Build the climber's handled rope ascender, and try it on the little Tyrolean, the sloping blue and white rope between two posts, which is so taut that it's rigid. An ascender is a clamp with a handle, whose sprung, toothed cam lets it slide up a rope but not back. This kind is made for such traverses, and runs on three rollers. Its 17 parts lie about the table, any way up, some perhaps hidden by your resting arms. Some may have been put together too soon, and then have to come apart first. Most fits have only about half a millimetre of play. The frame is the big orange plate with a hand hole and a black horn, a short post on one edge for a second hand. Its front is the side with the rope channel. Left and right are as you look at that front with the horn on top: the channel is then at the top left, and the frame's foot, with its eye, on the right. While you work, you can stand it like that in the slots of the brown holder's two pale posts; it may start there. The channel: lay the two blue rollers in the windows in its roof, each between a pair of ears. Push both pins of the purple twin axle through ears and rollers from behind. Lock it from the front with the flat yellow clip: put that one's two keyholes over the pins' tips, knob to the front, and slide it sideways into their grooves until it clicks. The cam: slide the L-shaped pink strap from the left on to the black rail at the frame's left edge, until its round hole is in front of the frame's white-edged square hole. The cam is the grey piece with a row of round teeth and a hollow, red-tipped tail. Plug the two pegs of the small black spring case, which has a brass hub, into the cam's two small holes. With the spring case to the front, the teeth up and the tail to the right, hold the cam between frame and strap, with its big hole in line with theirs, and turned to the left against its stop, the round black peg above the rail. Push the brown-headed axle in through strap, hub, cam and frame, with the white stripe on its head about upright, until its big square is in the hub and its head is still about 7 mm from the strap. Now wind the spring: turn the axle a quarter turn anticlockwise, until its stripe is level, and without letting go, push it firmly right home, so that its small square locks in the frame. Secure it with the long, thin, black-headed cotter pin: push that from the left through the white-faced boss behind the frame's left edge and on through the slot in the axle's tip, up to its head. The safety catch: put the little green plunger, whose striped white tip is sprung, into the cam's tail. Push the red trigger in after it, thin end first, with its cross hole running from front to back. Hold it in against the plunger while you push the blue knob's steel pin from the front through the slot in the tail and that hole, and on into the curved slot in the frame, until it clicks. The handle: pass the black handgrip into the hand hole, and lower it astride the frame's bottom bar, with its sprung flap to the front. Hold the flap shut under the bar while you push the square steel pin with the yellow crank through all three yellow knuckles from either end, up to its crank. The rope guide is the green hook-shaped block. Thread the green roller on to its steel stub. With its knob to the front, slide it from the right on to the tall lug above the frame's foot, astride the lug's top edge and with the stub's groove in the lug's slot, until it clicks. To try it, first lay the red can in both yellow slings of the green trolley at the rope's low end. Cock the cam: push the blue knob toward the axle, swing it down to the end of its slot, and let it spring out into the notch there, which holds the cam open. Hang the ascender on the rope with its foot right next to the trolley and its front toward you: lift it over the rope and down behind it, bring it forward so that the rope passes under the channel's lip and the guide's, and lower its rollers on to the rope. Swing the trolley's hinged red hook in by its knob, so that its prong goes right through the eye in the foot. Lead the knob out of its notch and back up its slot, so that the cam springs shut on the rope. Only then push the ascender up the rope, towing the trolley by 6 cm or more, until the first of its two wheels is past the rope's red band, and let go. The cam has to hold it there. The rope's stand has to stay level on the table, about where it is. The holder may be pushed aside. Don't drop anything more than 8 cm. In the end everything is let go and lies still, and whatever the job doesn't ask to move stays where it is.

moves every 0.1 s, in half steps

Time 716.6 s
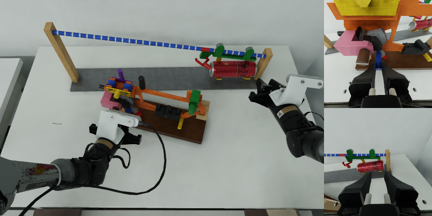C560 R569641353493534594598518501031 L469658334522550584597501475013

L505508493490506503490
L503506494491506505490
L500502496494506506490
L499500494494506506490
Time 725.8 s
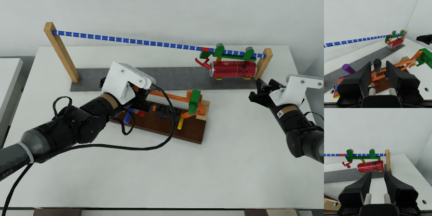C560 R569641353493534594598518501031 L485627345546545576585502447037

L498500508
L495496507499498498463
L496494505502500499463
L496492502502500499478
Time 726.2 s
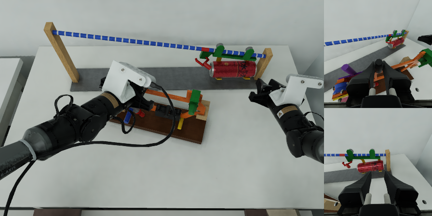C560 R569641353493534594598518501031 L485628346546545576585501448018

L497492499502500499482
L497492499502500499482
L497492499503500501482
L497492499
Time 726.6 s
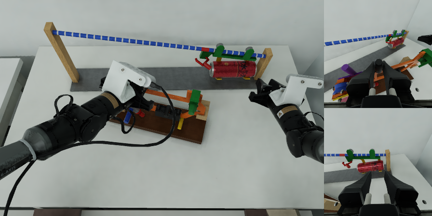C560 R569641353493534594598518501031 L485628346546545576585501448018

L497492499
L497494499
L497494499
L497494499
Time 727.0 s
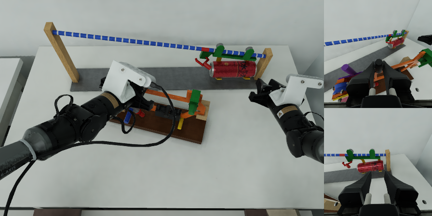C560 R569641353493534594598518501031 L485628346546545576585501448018

L498494501
L498496501
L498496501
L498496501
L500496500
L499496498
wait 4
L501494502499500498490
L503492505497500499490
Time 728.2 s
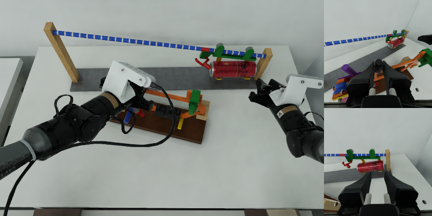C560 R569641353493534594598518501031 L485628346546546576585501448018

L504492507496498500490
L504492507
L504484507
L504478507
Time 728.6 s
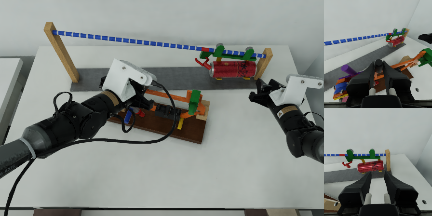C560 R569641353493534594598518501031 L485628346545548575585501448018

L506470506
L506462508503500494490
L506462508505500493490
L506464508507498492490
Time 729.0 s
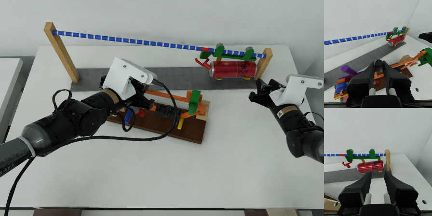C560 R569641353493534594598518501031 L485628346545551574585501448018

L506464508506498490490
L506464508506498490490
L505464509507498492490
L505464509508498489490
L505464509508498489490
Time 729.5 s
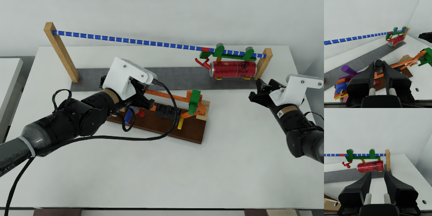C560 R569641353493534594598518501031 L485628346545551574585501447018

L506464508508498489490
L506466508507498492490
L505466509507498492490
L505468509507498492490
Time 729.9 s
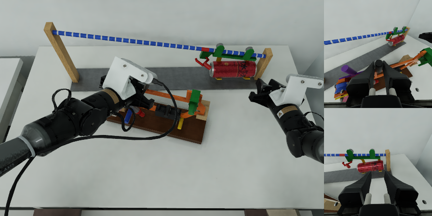C560 R569641353493534594598518501031 L484628346545551573585501448018

L505468509507498492490
L504470507508500494490
L504472507508500494490
L506474506508500494490
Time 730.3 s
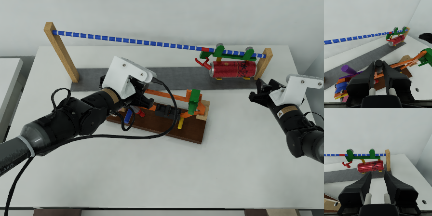C560 R569641353493534594598518501031 L484628346544551573585500448018

L506476506508500494490
L506476506508500494490
L506478506506500494490
L506478506507500496490
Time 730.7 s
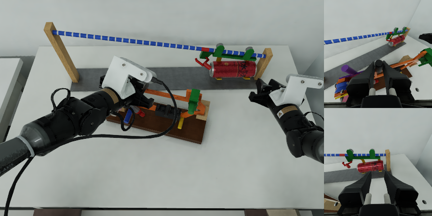C560 R569641353493534594598518501031 L484628346544551573586500448018

L506480506507500496490
L505480504507500496490
L505482504507500496490
L505482504507500496490
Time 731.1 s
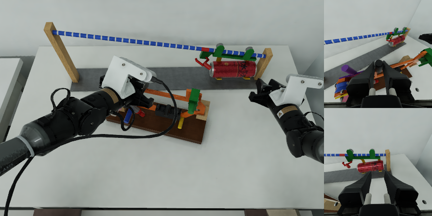C560 R569641353493534594598518501031 L484628346544551574586500449018

L505484504505500497490
L505484504505500497490
L505484504505500497490
L505486504505500497490
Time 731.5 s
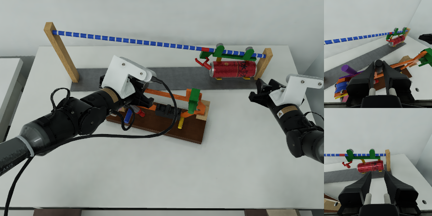C560 R569641353493534594598518501031 L484627346544551574586499449018

L505486504505502497490
L505488504506502499490
L504494503
L501512502
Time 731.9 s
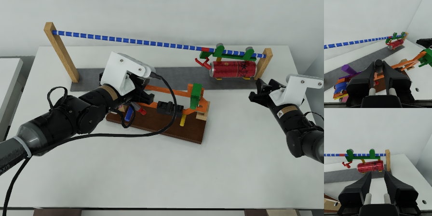C560 R569641353493534594598518501031 L485624347546548575586498449018

L499512503
L499512503
L498514501
L496512502
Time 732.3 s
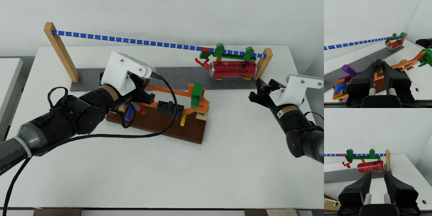C560 R569641353493534594598518501031 L485623347546547575586498449018

L496512502
L496512502
L496512502
L496512500
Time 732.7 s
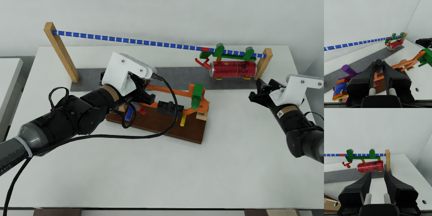C560 R569641353493534594598518501031 L486623347546547575585499448018

L496510500
L496510500
L496508500
L495506498493498504490
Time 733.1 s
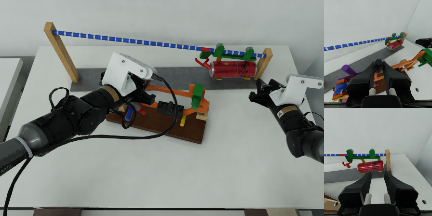C560 R569641353493534594598518501031 L486623347546547575585499448018

L494502494490498507490
L493488495490498507490
L490474494491498505490
L490460494494496501490
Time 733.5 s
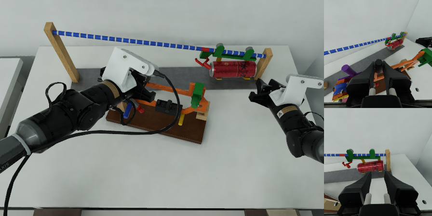C560 R569641353493534594598518501031 L486619348546547575585503447018

L491450496495496498490
L491464491491494496490
L491484487488494495490
L490510485484494495490
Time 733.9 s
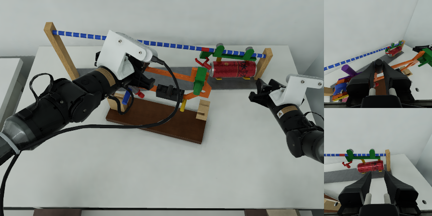C560 R569641353493534594598518501031 L486608349547541578584505447018

L493524486480494497490
L493530486479496500490
L493530486479496500490
L493530486481496499490
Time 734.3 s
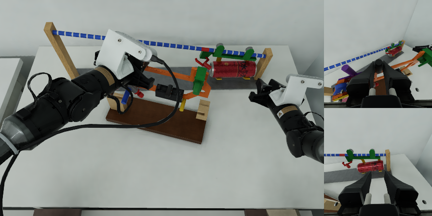C560 R569641353493534594598518501031 L486608349547541578584506447018

L493530486480494497490
L493526488483496498490
L495522491487496498490
L497516495494500501490
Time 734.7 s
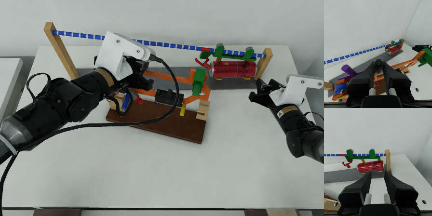C560 R569641353493534594598518501031 L485610348546546576586501448018

L500510496
L499504498
hold
hold
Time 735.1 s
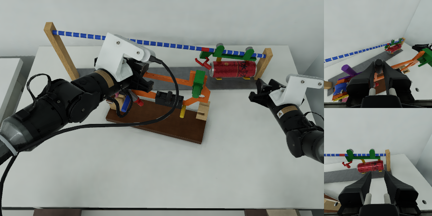C560 R569641353493534594598518501031 L485611347546547576586500448018

hold
hold
hold
hold
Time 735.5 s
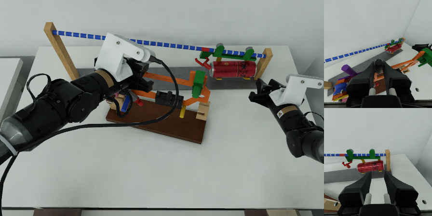C560 R569641353493534594598518501031 L485611347546547576585500448018

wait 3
L501484497499500507490
L500466496498498513490
L496458500499490516490
L494452506505486518490
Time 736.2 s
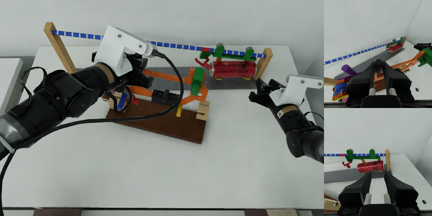C560 R569641353493534594598518501031 L484607347541550576587505451018

L498448513508478516490
L500446521513472516490
L508448528514472513490
L513450529515474510490
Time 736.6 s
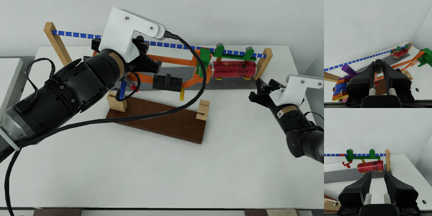C560 R569641353493534594598518501031 L486596350529546584592510462018

L512458532513480511490
L509462534512482514490
L504464537513484516490
L500462538513486516490
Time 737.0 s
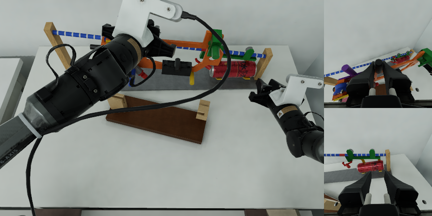C560 R569641353493534594598518501031 L491590355525542587594511468018

L495460541513488516490
L491456543515490515490
L485456544515490515490
L480458547512490514490
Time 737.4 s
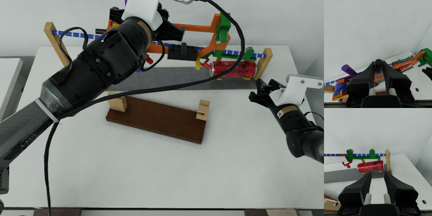C560 R569641353493534594598518501031 L495585360525538589594513469018

L475460547512490514490
L474458545512492514490
L478460543512494514490
L480460540514494513490
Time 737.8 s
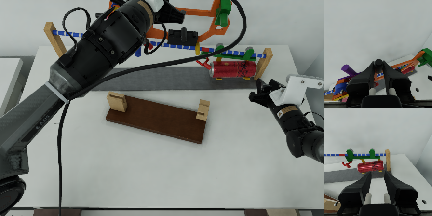C560 R569641353493534594598518501031 L495580368524535591594515470018

L487452539519498510490
L494442540524502507490
L488450545525500509490
L479460550523496510490
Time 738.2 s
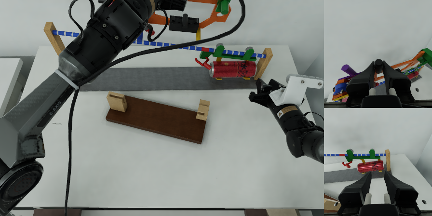C560 R569641353493534594598518501031 L497577377525529592594517469018

L472470546519494510490
L471472543515492510490
L472470537515492510490
L476464531514494509490
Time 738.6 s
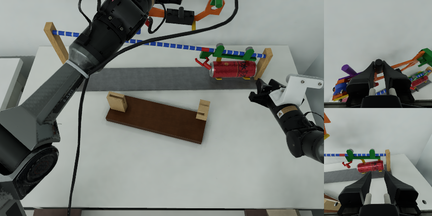C560 R569641353493534594598518501031 L495580385523527594594520472018

L478460523513496507490
L482458517513498507490
L481458510512498505490
L480456506512498505490
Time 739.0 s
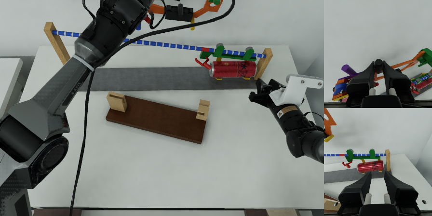C560 R569641353493534594598518501031 L495581390523527594594521471018

L482456505514498504490
L482454505514498504490
L482452505515498503490
L484448499516498505490
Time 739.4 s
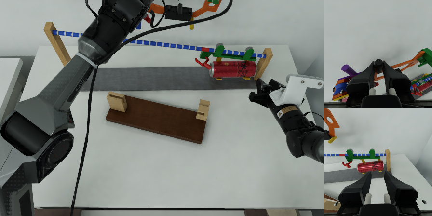C560 R569641353493534594598518501031 L495583393523527593594521471018

L483444493515498503490
L485440488515498503490
L484438486515498503490
L484438486515498503490
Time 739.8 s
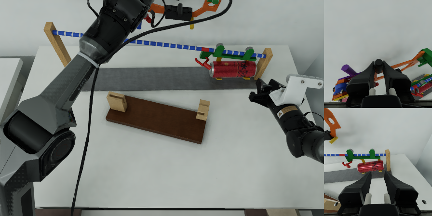C560 R569641353493534594598518501031 L495584394523527594594521471018

L483440484515498503490
L484446486514500504490
L487456489511500503490
L494472492507500501490
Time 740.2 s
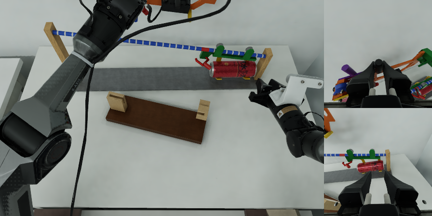C560 R569641353493534594598518501031 L494577393522523595593523472018

L496490497
hold
L501510502
L502510504
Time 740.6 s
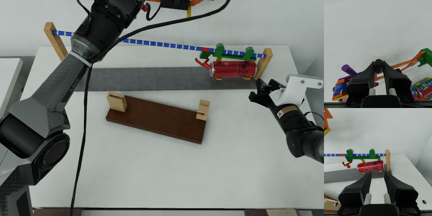C560 R569641353493534594598518501031 L493575392522520595593524473018

L501508502
L501506502
L501506502
L501504502
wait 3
L502524517499500503490
L502544533498502505490
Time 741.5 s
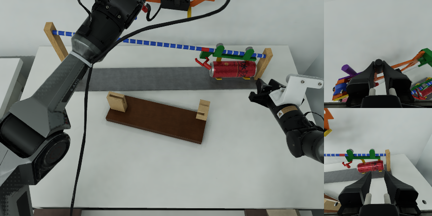C560 R569641353493534594598518501031 L493576392522521595593524473018

L498556539497500504490
L492564540496500505490
L489562535492498502490
L486556530491498500490
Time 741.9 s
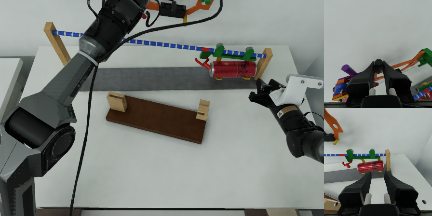C560 R569641353493534594598518501031 L492587399521524595593525473018

L486550525493498499490
L489546522492498498490
L492548523489498497490
L491550521487498498490
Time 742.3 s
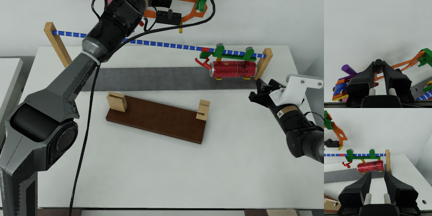C560 R569641353493534594598518501031 L490597404520529594593524473018

L491548518487498498490
L491542514490498498490
L489536510490496498490
L489534508489496497490
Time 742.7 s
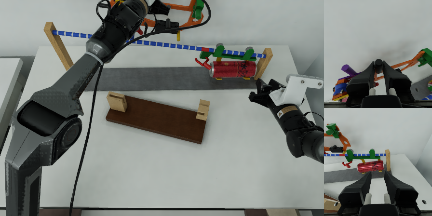C560 R569641353493534594598518501031 L488605406519535592593523472018

L490540507487498498490
L489546506485498497490
L491548500484498499490
L493548495484496499490
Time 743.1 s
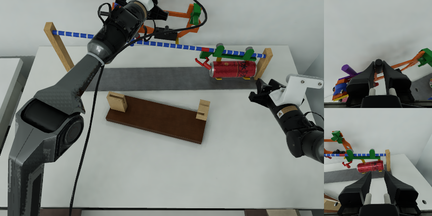C560 R569641353493534594598518501031 L487613408518540590594521472018

L495540487485498501490
L499528480488498499490
R483486520505500502500 L499516478490498498490
R465472541511500503500 L501502477491498496490
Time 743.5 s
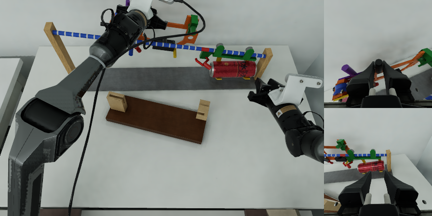C560 R568640354493533594598519501031 L486621406516547587594521471018

R461466550514502504500 L500486479495498496490
R450478551511502503469 L502474478
R442492549506502503469 L501472477
R431498550505502502484 L504474478
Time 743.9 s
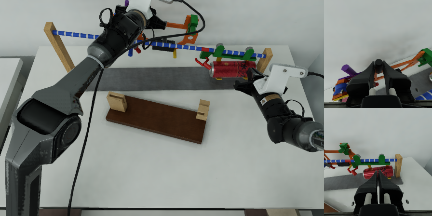C560 R558639362492530595598521502000 L486620405516547587594520472018

R454496533 L503480480
R453502527503502501500 L503484485
R451508523502500499500 L501490486
R447510524502500499500 L501492488
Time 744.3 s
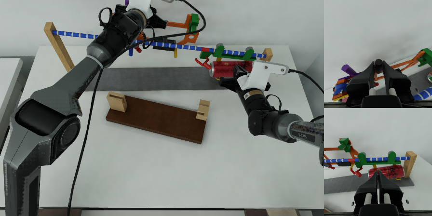C560 R550643366493531595598521500000 L486619404517546587594519472018

R462502518 L501492488
R468498512504500498500 L501490488
R472496510504498498500 L501490488
R473496510503498496500 L502492492
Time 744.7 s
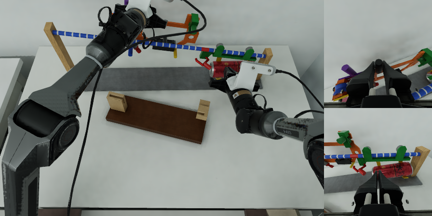C560 R545646368493533594598521500000 L486618403516547587594519472018

R473494510 L503498496
R480490509
R482492505504498498500 L500504500
R484492504
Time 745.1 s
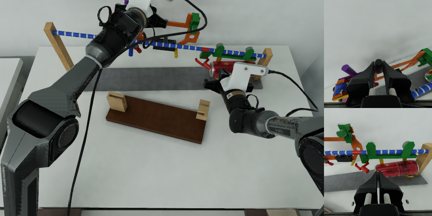C560 R541649368493534594598519500000 L486617403516547587594519472018

R484492504504498498500
R485492506
R488488504504498498500
R491484505
